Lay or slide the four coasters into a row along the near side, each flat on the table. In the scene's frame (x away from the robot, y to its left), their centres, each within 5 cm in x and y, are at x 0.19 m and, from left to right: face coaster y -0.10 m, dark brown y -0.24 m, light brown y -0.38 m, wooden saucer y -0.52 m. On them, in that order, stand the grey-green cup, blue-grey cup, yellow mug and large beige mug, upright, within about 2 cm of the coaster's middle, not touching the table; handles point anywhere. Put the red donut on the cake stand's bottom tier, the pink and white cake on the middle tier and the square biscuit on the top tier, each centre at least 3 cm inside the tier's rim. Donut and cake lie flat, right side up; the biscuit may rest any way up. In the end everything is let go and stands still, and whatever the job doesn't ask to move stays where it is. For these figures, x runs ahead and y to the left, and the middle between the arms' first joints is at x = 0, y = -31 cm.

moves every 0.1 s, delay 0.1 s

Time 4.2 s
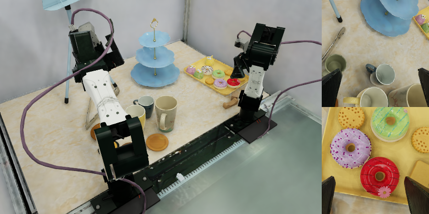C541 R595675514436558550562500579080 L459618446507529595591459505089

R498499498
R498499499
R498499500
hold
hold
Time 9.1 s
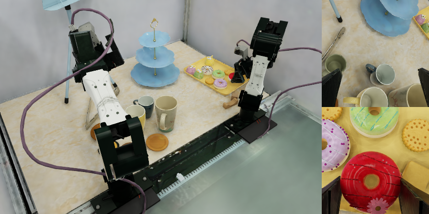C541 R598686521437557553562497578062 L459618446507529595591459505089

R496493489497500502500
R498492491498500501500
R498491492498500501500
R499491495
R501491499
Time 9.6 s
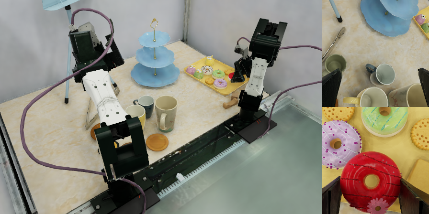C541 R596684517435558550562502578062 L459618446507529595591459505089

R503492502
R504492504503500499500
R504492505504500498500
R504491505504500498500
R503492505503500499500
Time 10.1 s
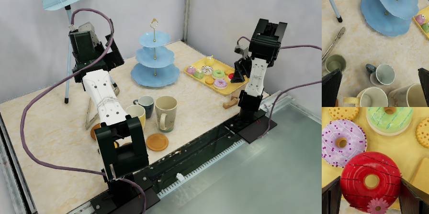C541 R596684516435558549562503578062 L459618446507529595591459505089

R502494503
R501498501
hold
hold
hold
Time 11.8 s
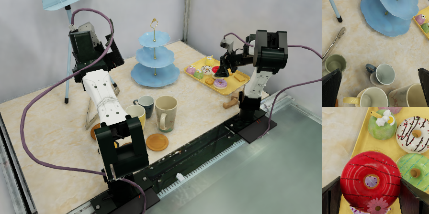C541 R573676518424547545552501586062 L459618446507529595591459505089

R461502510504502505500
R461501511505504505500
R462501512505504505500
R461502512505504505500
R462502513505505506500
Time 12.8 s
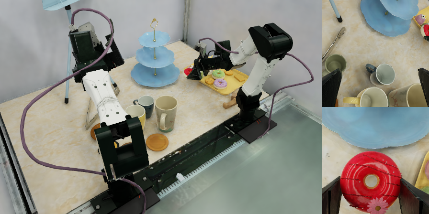C541 R539679518414535536540503592062 L459618446507529595591459505089

R470487530511506508500
R470478535512506508500
R466478537511506508500
R463485532509507506500
R464498526505507504500
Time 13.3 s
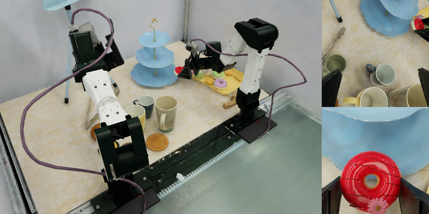C541 R527680524412529537539501592062 L459618446507529595591459505089

R468504522503507502500
R478499521504507503500
R483498520504508503500
R485498518505507503500
R484500517504506503500
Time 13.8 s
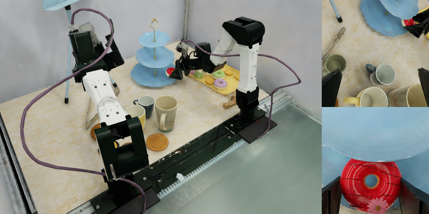C541 R518685528412531537539502592062 L459618446507529595591459505089

R486501515504506503500
R489500513504506504500
R491498512505506504500
R492496512505506504500
R493496511505506503500
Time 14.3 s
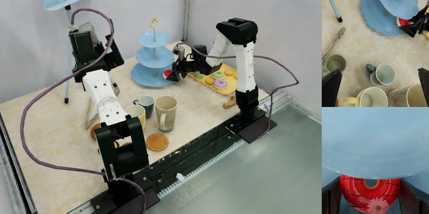C541 R515689530413532537540502592062 L459618446507529595591459505089

R494498509504506503500
R495499508504505503500
R496498508503505503500
R497496508503505502500
R497496507502505502500
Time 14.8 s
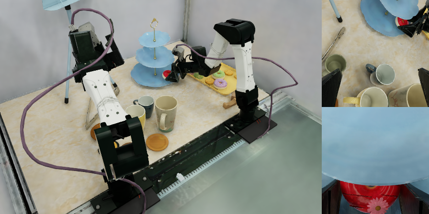C541 R514690530413530538540501592062 L459618446507529595591459505089

R497496507502505502500
R497496507502505502500
R497497506502505502500
R498496506502504501500
R499496504502502501500
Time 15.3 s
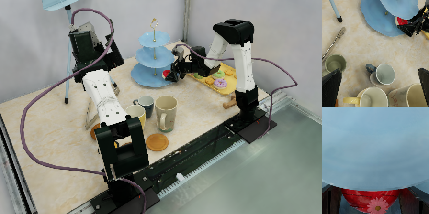C541 R513690531414530541543501590062 L459618446507529595591459505089

R500496503
R500497502
R500498501
hold
hold
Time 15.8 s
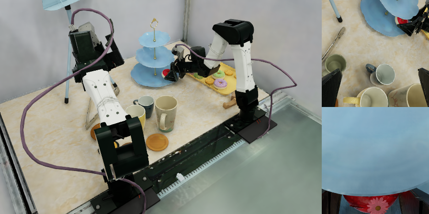C541 R513689532414529542544500590062 L459618446507529595591459505089

hold
hold
R500500500500500500518
R500500499500500500518
R500500499500499500515
hold
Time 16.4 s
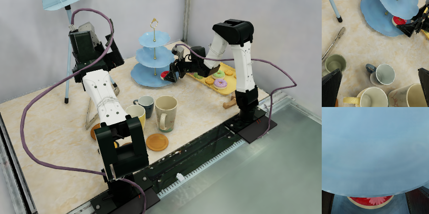C541 R513689532414528542544500590079 L459618446507529595591459505089

hold
R499501498
R499501498
R507497495
R515493492
R526488486
R536483481
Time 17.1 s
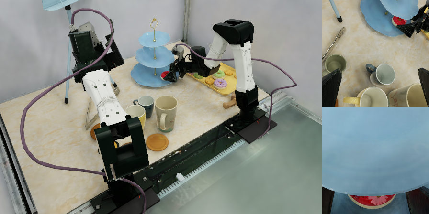C541 R514688531413528541543500590079 L459618446507529595591459505089

R542482478
R543485478499500497500
R538485488496497491500
R533483499494496485500
R530490504489494478500
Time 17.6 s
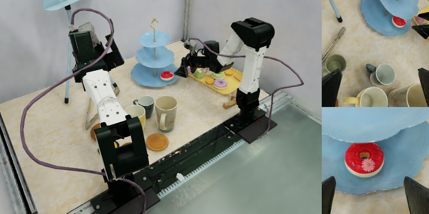C541 R526678528414525544545498589079 L459618446507529595591459505089

R529500504485493474500
R531515498481492470500
R533527492477492467500
R533527492477492467500
R532527493477493467500
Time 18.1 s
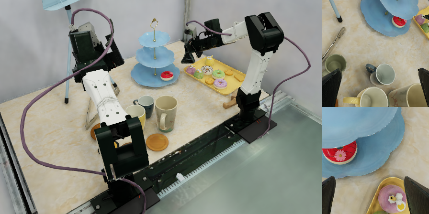C541 R534667538420546539539492592079 L459618446507529595591459505089

R535526494479494467500
R535523494481495468500
R532520491484496473500
R530519490486497479500
R527519489488498483500
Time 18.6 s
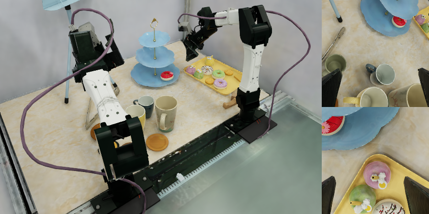C541 R540669544437575523530496595079 L459618446507529595591459505089

R524516493490499487500
R520513495492499489500
R516513494494500491500
R513514493494500493500
R511516492495500494500
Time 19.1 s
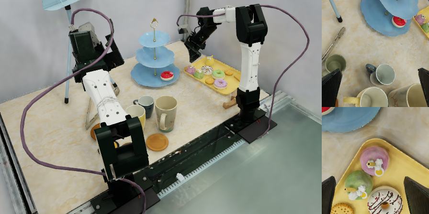C541 R544672545445582517528498596079 L459618446507529595591459505089

R510515492495500495500
R510512492495500495500
R509510492495501496500
R509510492495501496500
R509509492496501496500
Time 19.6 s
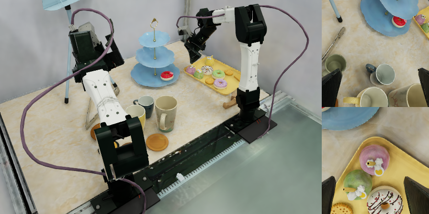C541 R545674545446583517527498596079 L459618446507529595591459505089

R509509491496501496500
R508508492496501496500
R507508492496500497500
R505507493496500498500
R503506495
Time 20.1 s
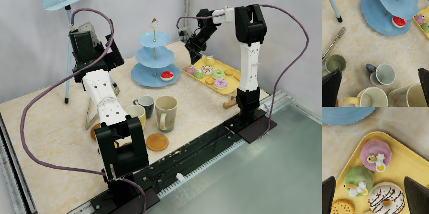C541 R546675544448584515528500596079 L459618446507529595591459505089

R501504496
R500502498
R500501498
hold
hold
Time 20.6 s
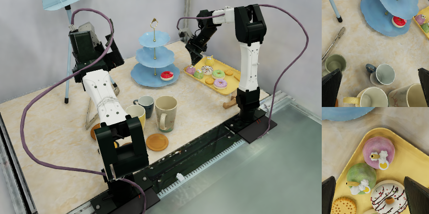C541 R547676543449585514528501596079 L459618446507529595591459505089

hold
hold
hold
R498507505501504500481
R496514509501508500481
R495523513501511501486
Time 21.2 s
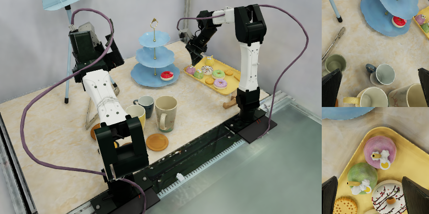C541 R548677543450585513529502596068 L459618446507529595591459505089

R493527518501513501500
R493520517502511501500
R493517516503508501500
R493513514504505502500
R493513512504503502500
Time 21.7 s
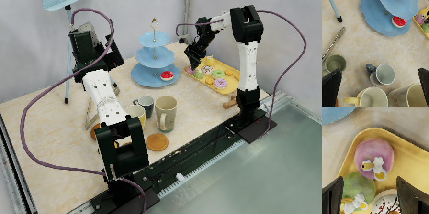C541 R548686545452586517538503592061 L459618446507529595591459505089

R493514510503502501500
R494512509503502501500
R494509509503502501500
R494507507503501501500
R494507507502501501500
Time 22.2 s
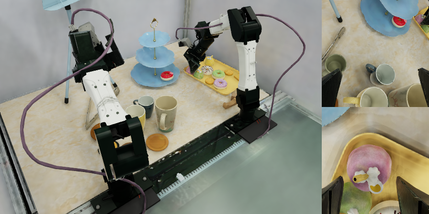C541 R547692547452586518539502592061 L459618446507529595591459505089

R494508506
R494507506
R495505505
R495502505
R495500504
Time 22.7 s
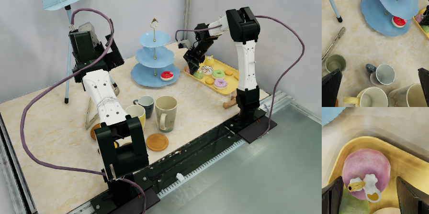C541 R547694547452586518539502592061 L459618446507529595591459505089

R495499504
R495500504
R495500504
R495500503
R496500502
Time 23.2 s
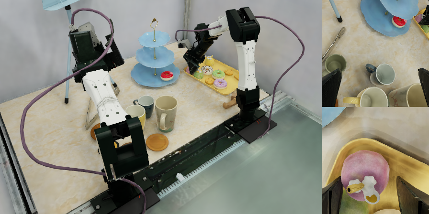C541 R547694548452586519540502592061 L459618446507529595591459505089

R497499501
hold
hold
hold
hold
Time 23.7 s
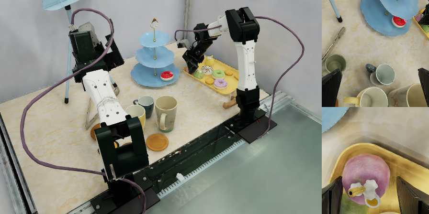C541 R546694548452585520540501591061 L459618446507529595591459505089

R500500500500500500494
R500500500500500500494
R500500500500500500488
R500500500500500500488
R500500500500500500488
R500500500500500500488
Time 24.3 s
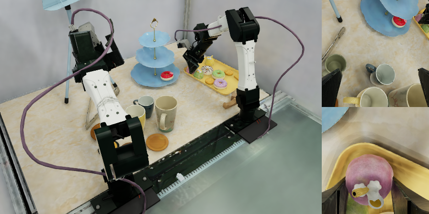C541 R546694548452585520540501591046 L459618446507529595591459505089

R500500500500500500488
R500500500500500500494
R500500500500500500494
R498480507503500501494
R496460515506500503504
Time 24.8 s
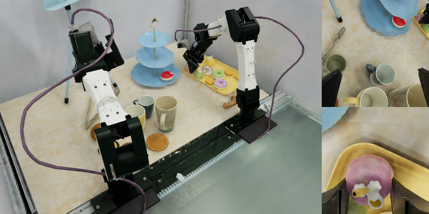C541 R546694548452585520540501591044 L459618446507529595591459505089

R498460511505500502500
R499461508504500502500
R503470500
R504475495500500500500
R504475496
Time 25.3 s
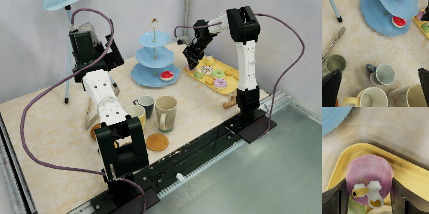C541 R546690549452585520540501591044 L459618446507529595591459505089

R505475496501500500500
R504475499
R503476501503500501500
R502477503503500502500
R501478504504500502500
